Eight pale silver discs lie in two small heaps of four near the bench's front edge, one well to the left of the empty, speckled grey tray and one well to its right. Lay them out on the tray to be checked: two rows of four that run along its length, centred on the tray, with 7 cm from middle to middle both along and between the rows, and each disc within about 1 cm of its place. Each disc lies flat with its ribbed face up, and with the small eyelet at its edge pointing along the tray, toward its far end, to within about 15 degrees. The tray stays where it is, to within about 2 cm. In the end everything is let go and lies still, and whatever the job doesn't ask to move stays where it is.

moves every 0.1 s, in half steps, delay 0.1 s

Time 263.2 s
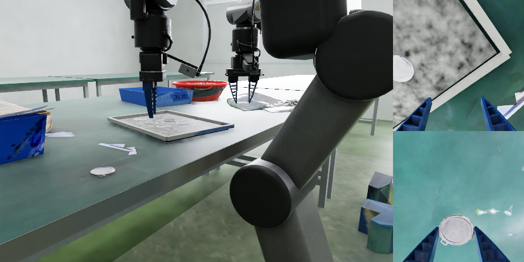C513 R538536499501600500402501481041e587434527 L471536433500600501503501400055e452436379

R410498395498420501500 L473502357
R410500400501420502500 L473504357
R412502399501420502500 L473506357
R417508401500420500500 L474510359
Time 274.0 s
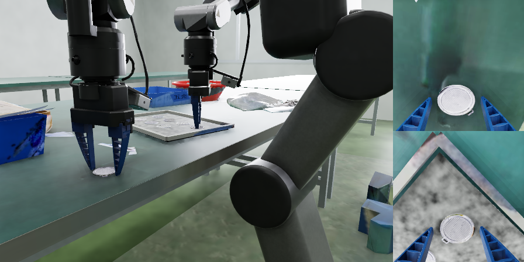C513 R501547455500600500491500400055e537446503 L460549372500600500589500455047e463428333

L500500500500500500488
L500500500500500500494
L500500500500500500494
L500500500500500500494
L500500500500500500504
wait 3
R500492500 L500490500
R500484500 L500480500
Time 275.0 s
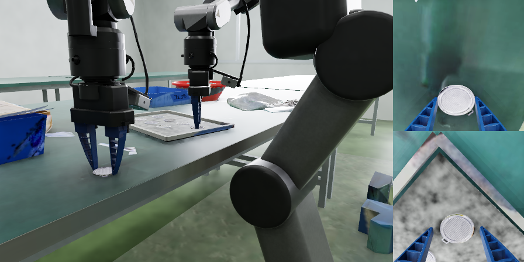C513 R501546455500600500491500400055e537446503 L460549372500600500589500455041e463427333

R498470501 L496460500
R499460503 L494448505501504502500
R504456512 L497446517501516502500
R512456519 L502450526501526502500
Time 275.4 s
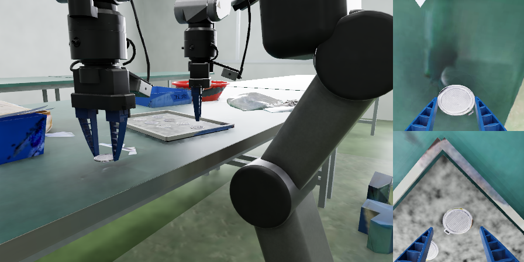C513 R502540456500600500491500400055e537443505 L461542372501600500588499452041e463423332

R522468531500504500500 L508468543501542502500
R529478539 L513484554501554502500
R536484549500504500500e538470541 L521494570502566499500
R540486554500504500500e544468543 L525496572502574499500
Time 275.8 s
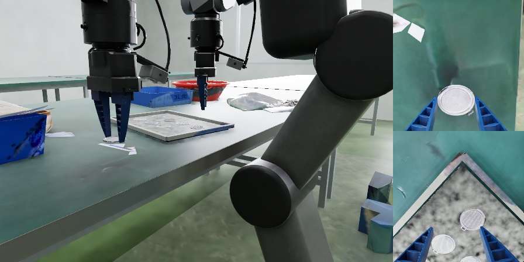C513 R506534462500600500490500401055e542438512 L464536381500600499567499426041e461423335

R542486557500506500500 L526498574503574501500
R543486555 L526498574501574502500e480546546
R543486555500504500500 L526498574500574500500e483546551
R545488554500506500500 L527498576502574499500
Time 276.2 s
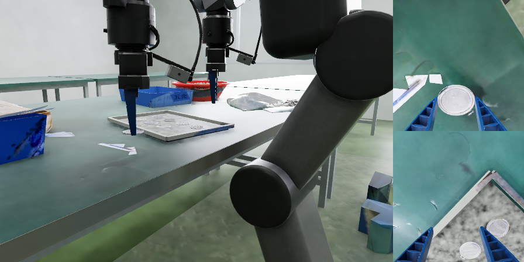C513 R516531475500600500486500401055e554431521 L470536397500600499512499401041e456431345

R543488555 L523498573503574501500
R545488554499504498500 L523498573501574502500
R545488554499506498500 L523498573501574502500
R545488554500506500500 L523498573500574500500
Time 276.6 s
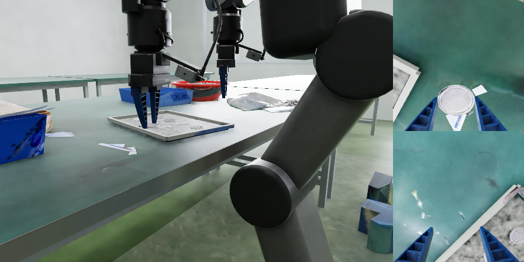C513 R523529485500600500484500401055e564426526 L475536410500600500464500407041e454437356

R545486554500506500500e575482516 L522500572500572500500
R543486555e575482512 L522498572501572502500
R543488555500506500500 L522500572501574502500
R542488553498506501500 L522504572500574500500
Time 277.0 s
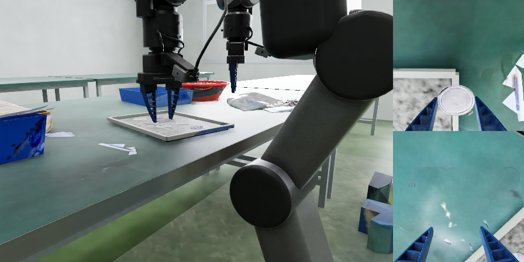C513 R532526496500600501481501402055e578422529 L481536424500600500421500439041e452439372

R544488552497506499500 L522508572500570500500
R544488552500506500500 L521512570501570502500
R535490547502506499500 L519512560501558502500
R529492537 L515512548501546502500
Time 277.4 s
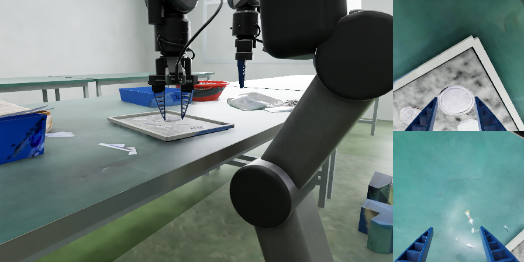C513 R540523506500600500478500402055e590416529 L486538438500600500401500486041e454440386

R519494524 L507510532500530500500
R512496516500504500500 L504508521500518500500
R506500508 L498504510500508500500
R502500504 L500500504
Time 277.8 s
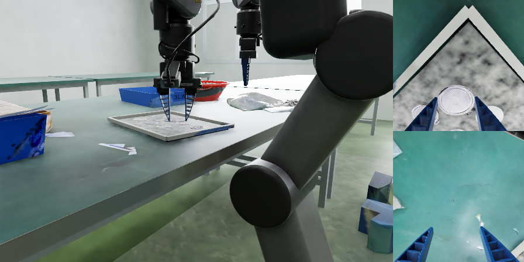C513 R543522510500600500476501403055e595414528 L488540443501600500400501506041e456441393

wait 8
L500504500
L501510502
L501516502
L503520501
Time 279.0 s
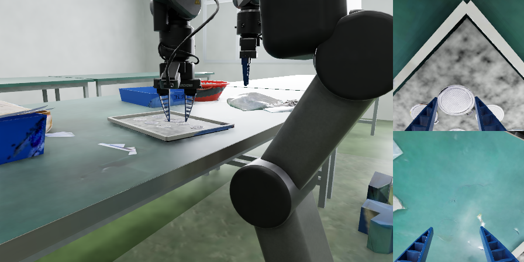C513 R543522511500600500476500403055e595413528 L488541444500600500400500507041e456441393

L502522499
L504522498
L503516496
L503512496
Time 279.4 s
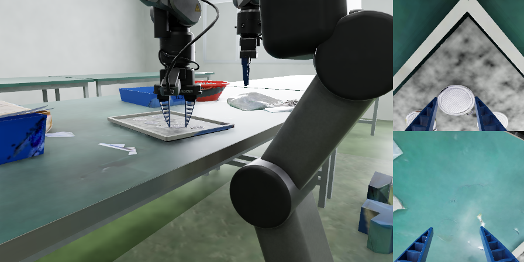C513 R543522511500600500476500403055e595413528 L488545444500600500400500507041e457443394

L502506499
L502504499
hold
hold
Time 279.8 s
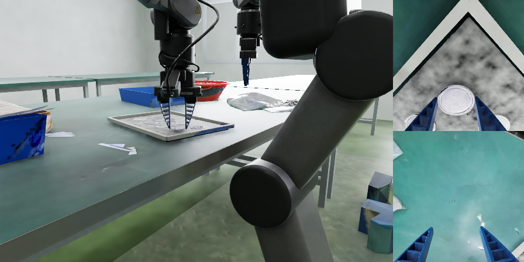C513 R543522511500600500476500403055e595413528 L488546444500600500400500507041e457444394

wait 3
L500502500500500500515
L500502500500500500515
L499502498500500500510
hold
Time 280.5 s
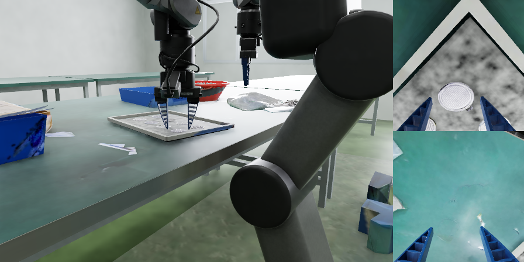C513 R543522511500600500476500403055e595413528 L488546444501600500400501507054e457444394

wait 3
L500496500
L500494500
L500486500
L497478504
L495464512
